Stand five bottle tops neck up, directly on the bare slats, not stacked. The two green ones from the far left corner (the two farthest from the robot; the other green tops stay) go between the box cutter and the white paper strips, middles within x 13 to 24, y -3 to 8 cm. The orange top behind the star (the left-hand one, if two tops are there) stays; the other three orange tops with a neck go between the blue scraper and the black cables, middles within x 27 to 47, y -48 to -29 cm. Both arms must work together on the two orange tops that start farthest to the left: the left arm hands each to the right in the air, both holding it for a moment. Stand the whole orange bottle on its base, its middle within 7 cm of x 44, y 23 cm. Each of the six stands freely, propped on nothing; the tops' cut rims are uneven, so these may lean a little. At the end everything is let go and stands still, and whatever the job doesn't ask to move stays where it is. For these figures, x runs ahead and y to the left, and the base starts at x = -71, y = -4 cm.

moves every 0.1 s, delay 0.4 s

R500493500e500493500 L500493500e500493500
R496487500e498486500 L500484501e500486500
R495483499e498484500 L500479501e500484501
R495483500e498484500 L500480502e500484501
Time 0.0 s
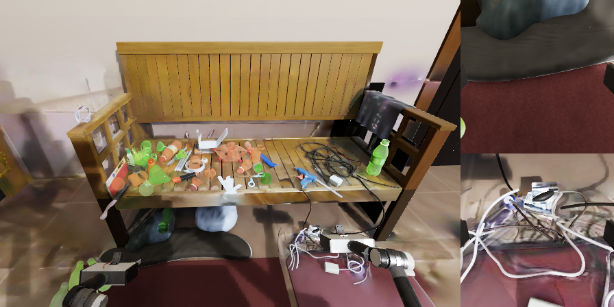C531 R607691401500566575600499501082e612653256 L403703380502567574600498500082e394656235 E500532

R495483500e498483500 L501479502e500482501
R495483500e498482500 L501480502e501482500
R496483500e498482500 L500480501e501482500
R496483500e498483499 L500479501e500482500
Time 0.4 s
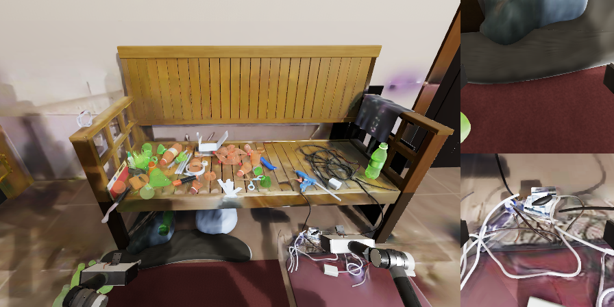C531 R603688400500566575600499501082e608651255 L399700378501567574600498500082e391654233 E500532

R495483499e498483499 L500480501e500482500
R495483499e498483499 L500480502e500482500
R495483500e498483500 L501480502e500482501
R495483500e498482500 L500479501e500482500
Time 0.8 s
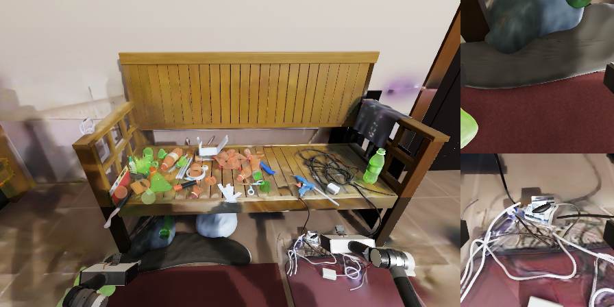C532 R603693399500566575600499501082e608656254 L399705377501567574600498500082e391659232 E500532

R495483500e498482500 L500479501e500482500
R495483500e498483500 L500480502e500482500
R495483500e498483500 L501480502e501483501
R496483500e499483499 L501480501e501482500
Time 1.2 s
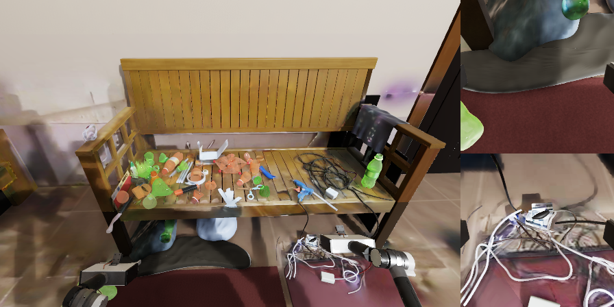C532 R603693400500566575600499501082e608656255 L398705378501567574600498500082e391659233 E500532

R498482500e499482499 L500480501e500482500
R498482500e499482500 L500480501e500482500
R498483500e499483499 L500480501e500482500
R498483500e499483499 L500479502e500482501
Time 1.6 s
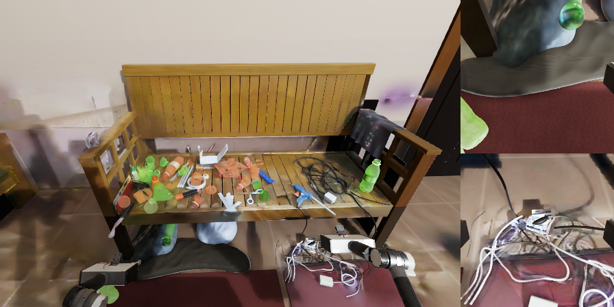C532 R606693400500566575600499500082e610656255 L401705379502567574600498499082e393659234 E500532

R498482500e500482500 L501480501e500482501
R498482500e500482500 L501481501e500482500
R499483500e499483499 L500481501e500482500
R498483499e499483499 L500481501e500483500
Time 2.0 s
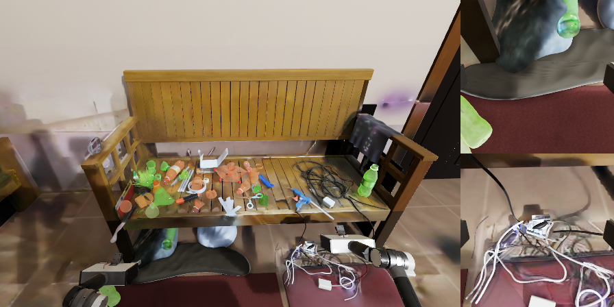C532 R604691397500566575600499501082e609654252 L400703375502567574600498500082e392657231 E500532

R498482500e499483500 L500482500e500482500
R498482500e499482500 L500482500e500482500
R498482500e499482500 L500481501e501482500
R499483500e500482500 L500481501e500482500
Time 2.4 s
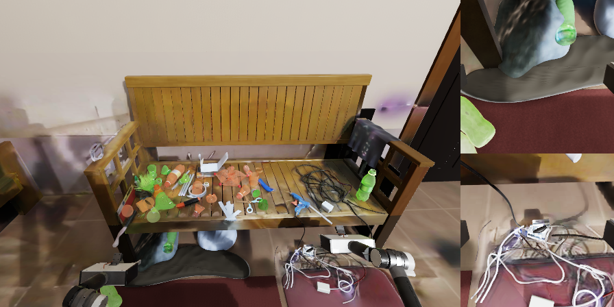C532 R607689398500566575600499500082e612652253 L403701377502567574600498499082e394655233 E500532

R499483500e500482500 L500481500e500482500
R499482500e499483500 L500481500e500482500
R498482500e499483500 L500482501e500483500
R498483500e499483500 L500482501e500482500
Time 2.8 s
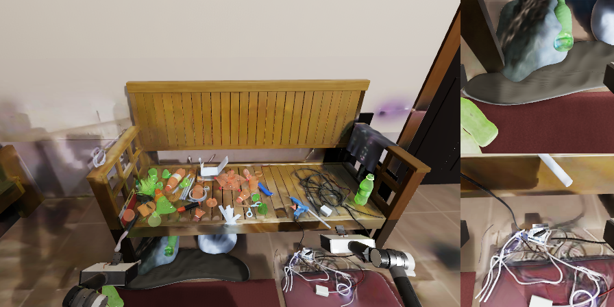C532 R606696401500566575600499501082e611660256 L402709380502567574600498500082e393662235 E500532

R498483500e499482500 L500481500e500482500
R498482500e500482500 L500481500e500482500
R498482500e500482500 L500481501e500482500
R499482500e499482500 L500481501e501482501
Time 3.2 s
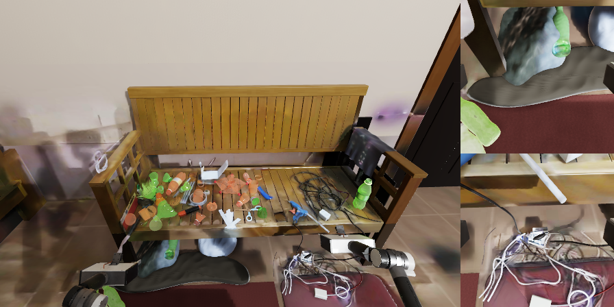C532 R603692399499566575600499501082e609655254 L399704376501567574600498500082e392658231 E500532

R499482500e499483500 L500481501e500482500
R498483500e499483500 L501481501e500482500
R498483500e499483499 L500481500e500482500
R498483500e499482500 L500482500e500482500
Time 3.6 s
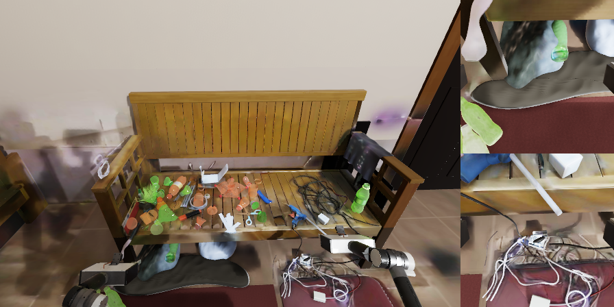C532 R604694396500566575600499501082e610657251 L400706374502567574600498500082e392660230 E500532

R498482500e500482499 L500482501e500482500
R499482499e500482500 L500481501e500482501
R499483499e499483499 L500481501e500483500
R498483500e499483500 L500481501e500483500
